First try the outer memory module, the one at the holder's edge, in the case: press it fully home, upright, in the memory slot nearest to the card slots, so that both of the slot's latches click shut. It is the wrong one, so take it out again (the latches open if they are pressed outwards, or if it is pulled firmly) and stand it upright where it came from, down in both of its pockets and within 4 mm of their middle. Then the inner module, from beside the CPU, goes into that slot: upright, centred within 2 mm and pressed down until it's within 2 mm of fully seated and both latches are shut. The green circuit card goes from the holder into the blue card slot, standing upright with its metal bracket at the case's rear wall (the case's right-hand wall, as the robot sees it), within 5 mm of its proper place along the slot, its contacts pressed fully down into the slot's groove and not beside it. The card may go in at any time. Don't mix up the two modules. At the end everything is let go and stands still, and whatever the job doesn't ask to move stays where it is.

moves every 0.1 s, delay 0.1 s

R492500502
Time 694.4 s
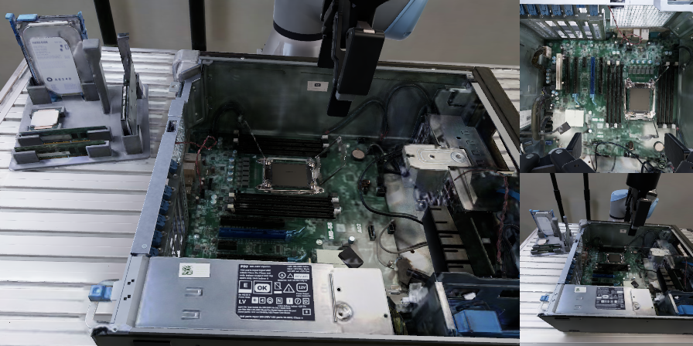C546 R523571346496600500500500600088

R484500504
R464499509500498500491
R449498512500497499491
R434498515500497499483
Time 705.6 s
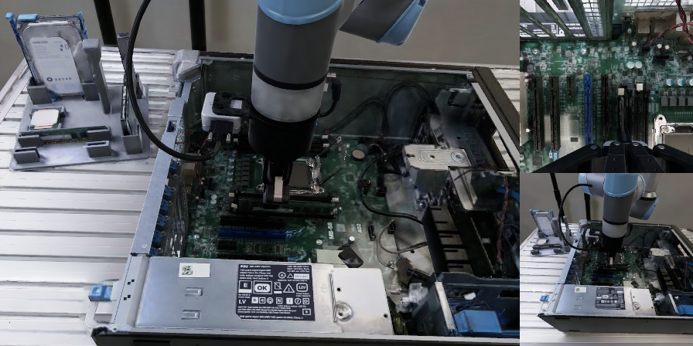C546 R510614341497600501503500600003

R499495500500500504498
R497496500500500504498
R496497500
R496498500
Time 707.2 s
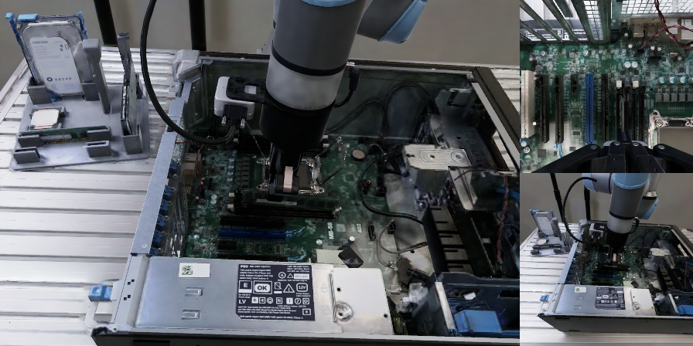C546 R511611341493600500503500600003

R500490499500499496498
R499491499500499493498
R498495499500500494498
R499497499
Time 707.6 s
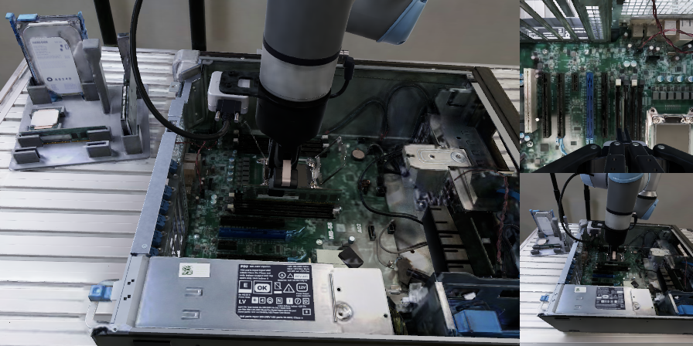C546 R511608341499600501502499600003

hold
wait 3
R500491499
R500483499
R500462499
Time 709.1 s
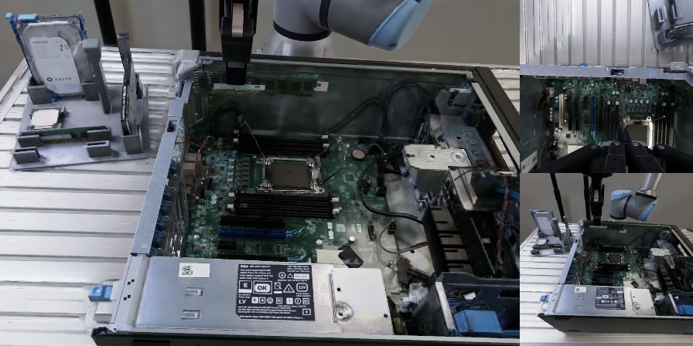C546 R490565347499600500498500600003

R426497523500495500498
R426501523500495500498
R426500523500495500498
R426500522500495500498
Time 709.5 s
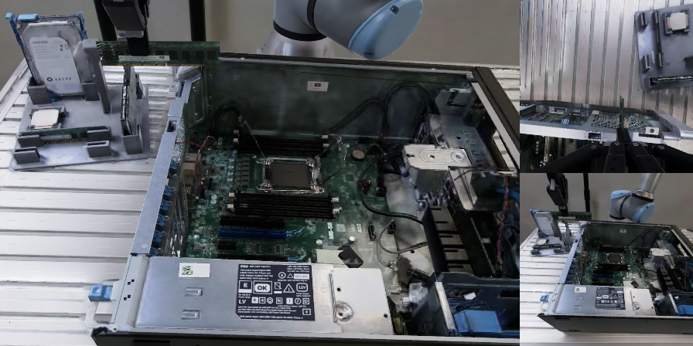C546 R463564356499600500491500600003

R425500522500495500498
R427508522500495500498
R428514522500495500498
R440534519500496500498
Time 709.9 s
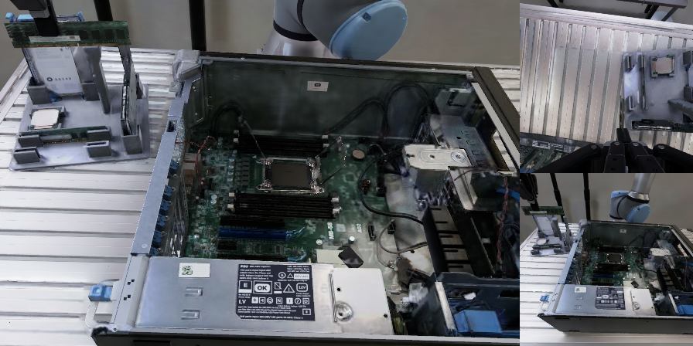C546 R436567364499600500485500599003

R450548515500497500498
R471564509
R483569505
R496568502
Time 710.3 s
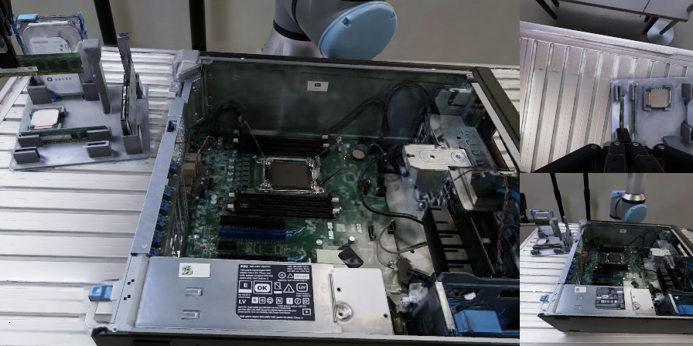C546 R423587368499600500483500598003

R498563501
R501549501
R501539501
R501526500
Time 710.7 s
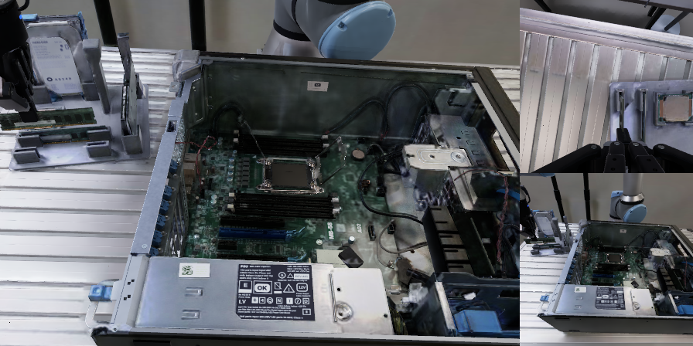C546 R422606369499600500483500598003

R500520500
R500510500
R501505500
hold
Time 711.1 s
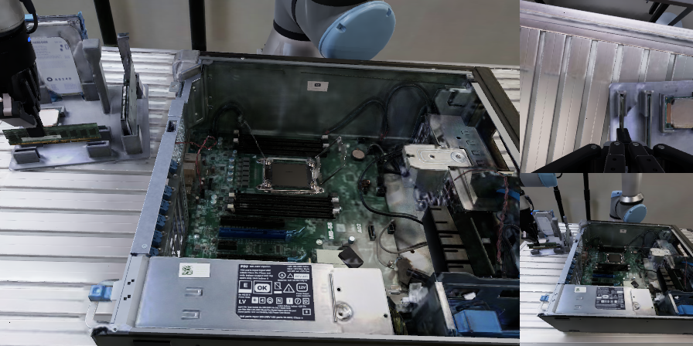C546 R422611369499600500483500598003

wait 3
R501502502
R501503504
R500505503
R499507501
R500508500
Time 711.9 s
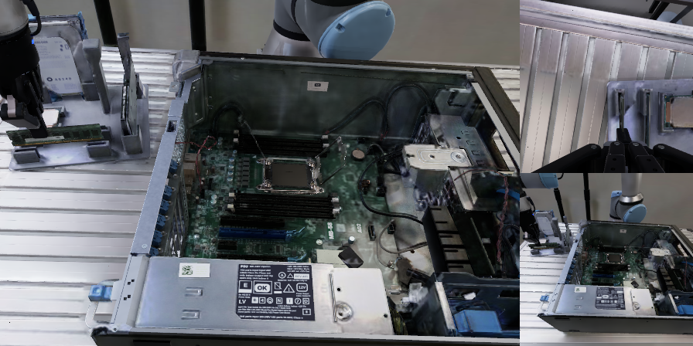C546 R422612370499600500482500598003

R500508501
R500508501
R500510500
R500510500
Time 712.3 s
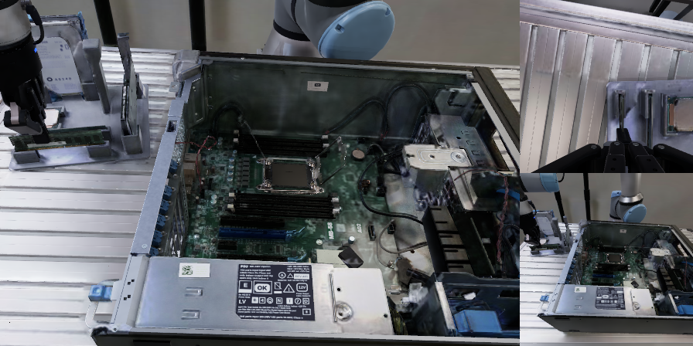C546 R422616370499600500482500598003

R500510500
R500509500
R500508500
R500505500
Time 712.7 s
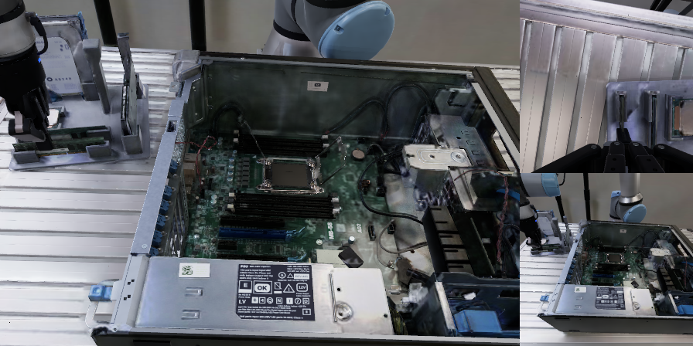C546 R422619370499600500482500598003

R500503500
R500502500500499500517
R500501500500499500517
R500501500500499500517
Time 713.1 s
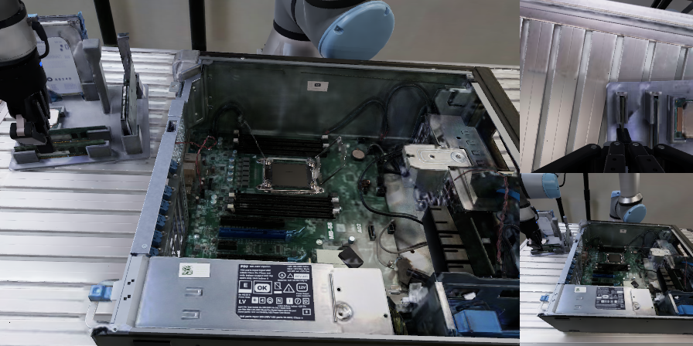C546 R422620370499600500482500598015

hold
hold
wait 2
R500493500
R500486500
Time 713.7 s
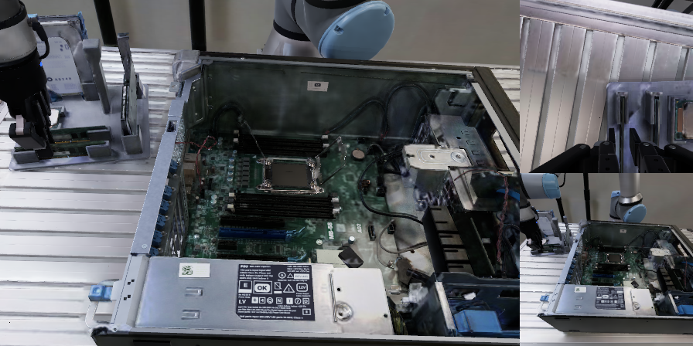C546 R423620370499600500481500598019

R501477504500500500505
R501473507500500500505
R505480518500500500505
R507490525
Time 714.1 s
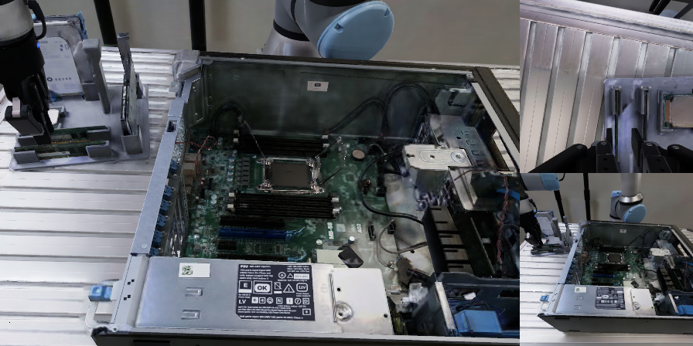C546 R423612372499600500481500598024

R508498525
R505499517
R502499508
R501499503
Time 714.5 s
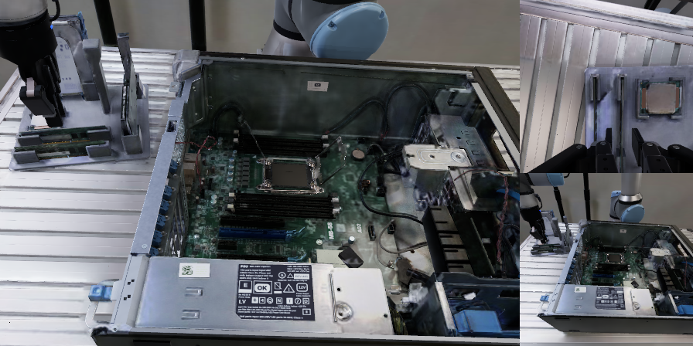C546 R426612380500600500481500598025

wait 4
R500506500500501499500
R500514500
R499520500500501499494
R499521501500500500494
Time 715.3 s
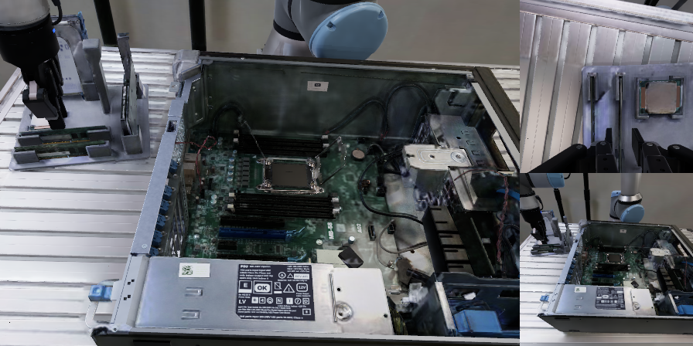C546 R426615379500600500482500598025

R500517501500500500491
R500513500
R500506500500500500481
R500503500500500500485
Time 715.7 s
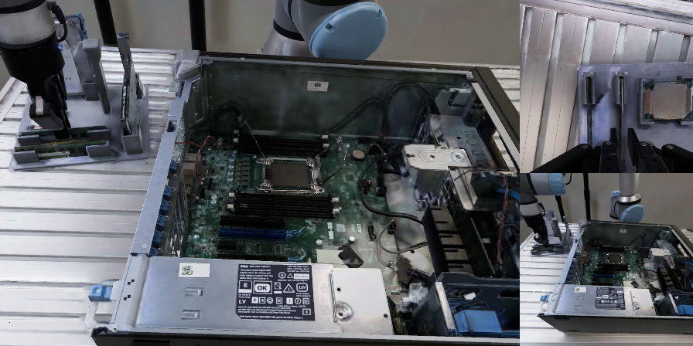C546 R426620380500600500482500598015

R500501500500500500486
R500500500
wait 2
R499496500
R499493500
R499487500
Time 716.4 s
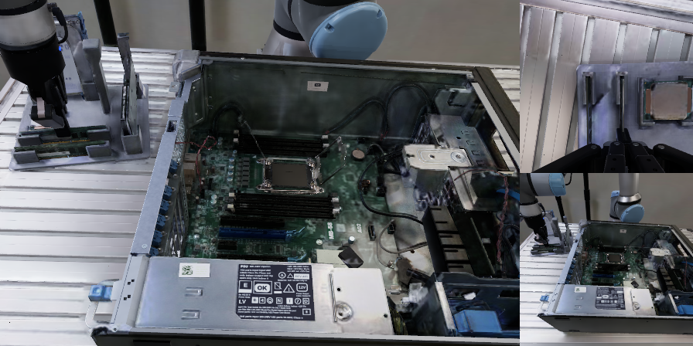C546 R426619380500600500482500598003

R499485500
R499483500
R499484500
R499485500
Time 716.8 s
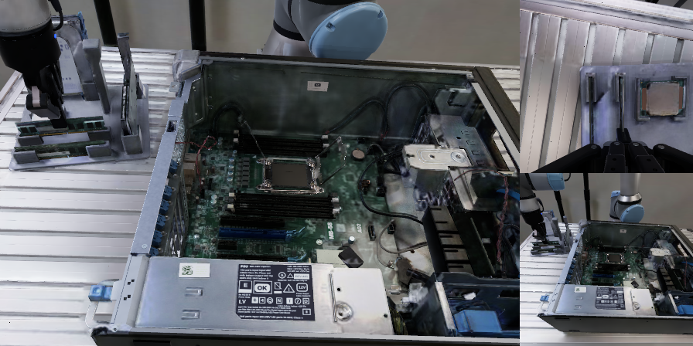C546 R426614380500600500482500598003

R499486500
R499491500
R499495500
hold
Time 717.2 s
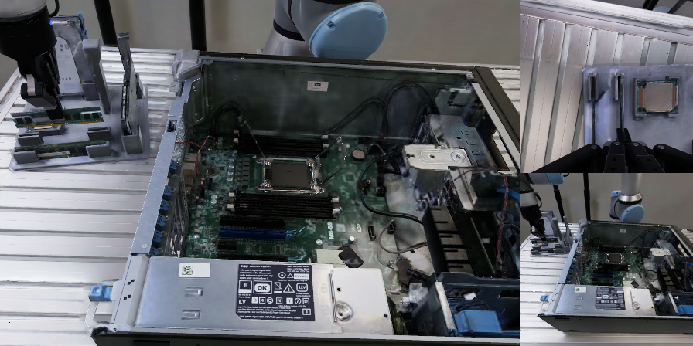C546 R426610380500600500482500598003

hold
R500490500
R500482500
R499458500
R499442500
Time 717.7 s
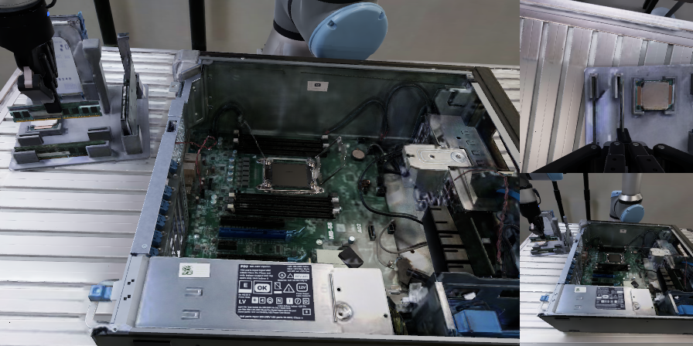C546 R426604380501600500482500598003

R502425498
R506423497
R523427490500502500498
R537435484
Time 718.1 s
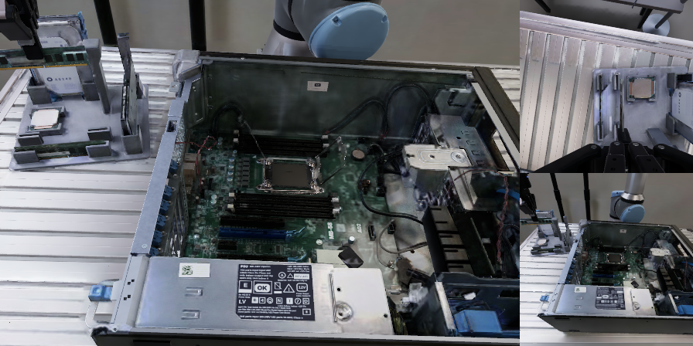C546 R428577379500600500483500598003

R557457476500504500498
R565473472500504501498
R573491469500505500498
R574496469500505500498
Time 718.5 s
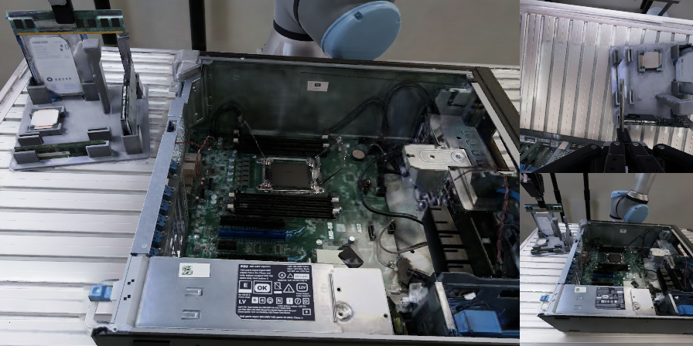C546 R451564369500600500488500599003

R575500469500505500498
R575500469500505500498
R574500469500504500498
R575501469500505500498
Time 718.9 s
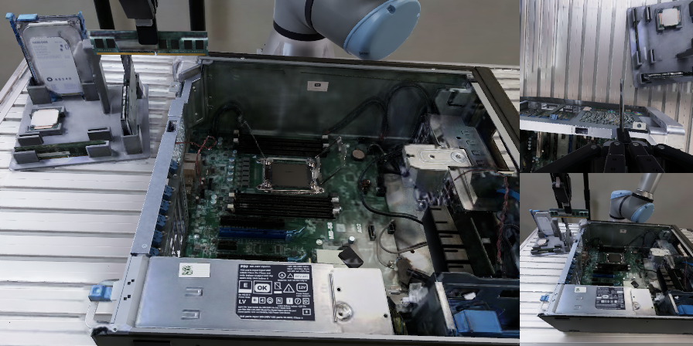C546 R478564357500600500494500600003

R574505469500505500498
R573510470500505500498
R565527473500504500498
R558541477500503500498
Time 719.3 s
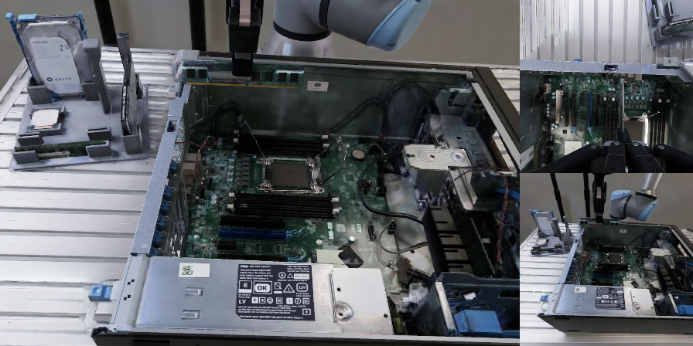C546 R505568345500600499500501600003

R539560484
R526567490501502500498
R511570496
R505566499
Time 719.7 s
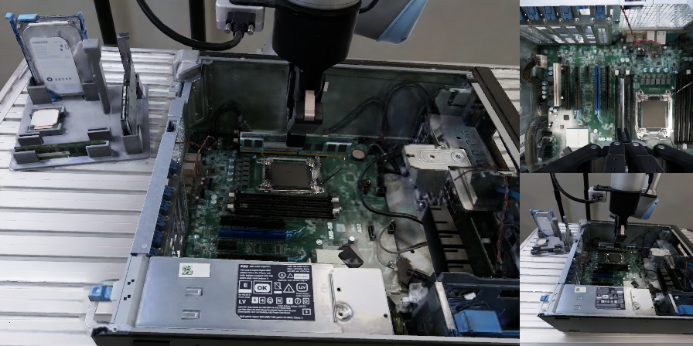C546 R516591341500600500503500600003

R500553501
R500541501
R500526501
R500521501
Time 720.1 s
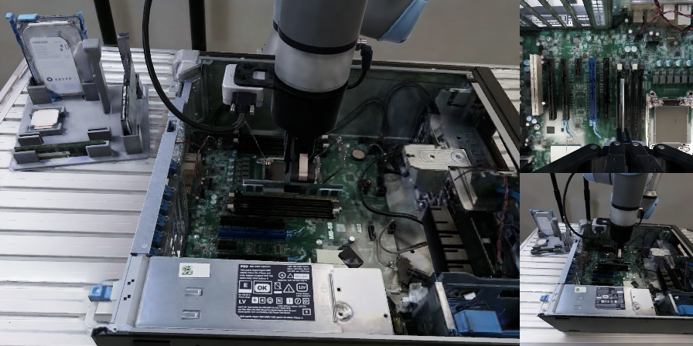C546 R516607341500600500503500600003

R500511501
R500505500
hold
hold
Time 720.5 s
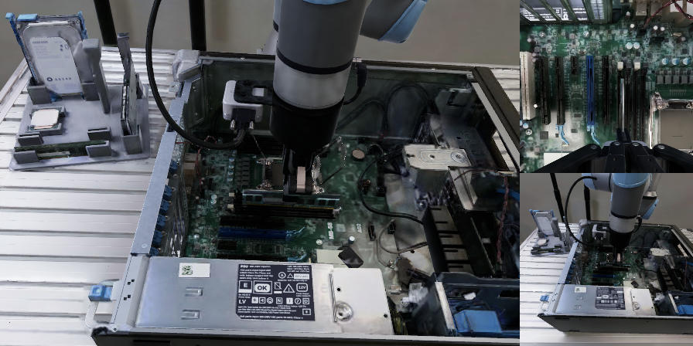C546 R516610341500600500503500600003

R497501501
R495501501
R496503501
R498505501
R500506501
R500505501
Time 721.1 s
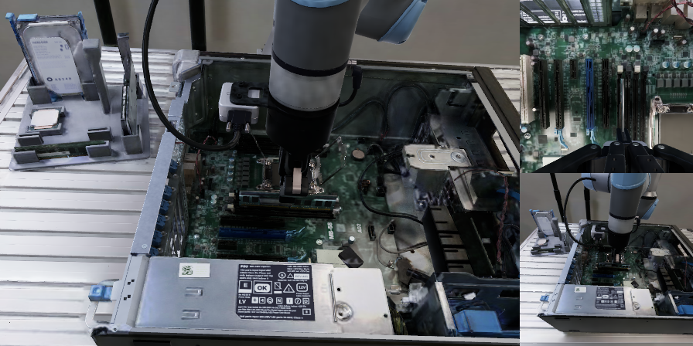C546 R515611341500600500503500600003

R500505500
R500505500
R500505500
R500504501
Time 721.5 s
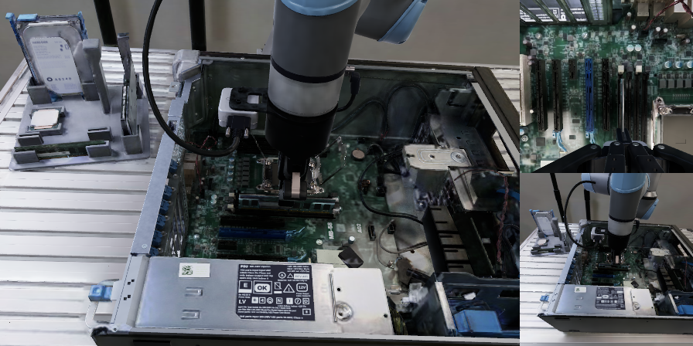C546 R515613341500600500503500600003

R500504501
R500504501
R500504501
R500503501
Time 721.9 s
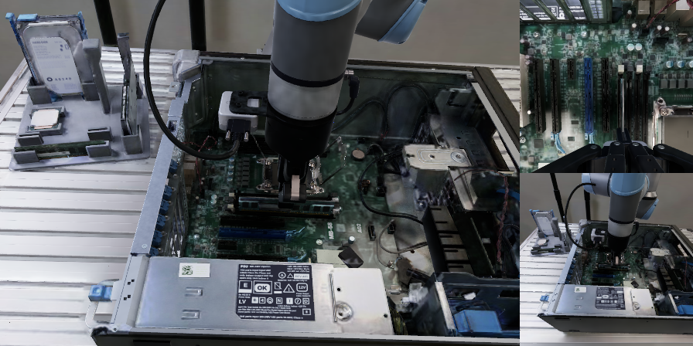C546 R515614341500600500503500600002

R500503501
R500503501
R500503501
hold
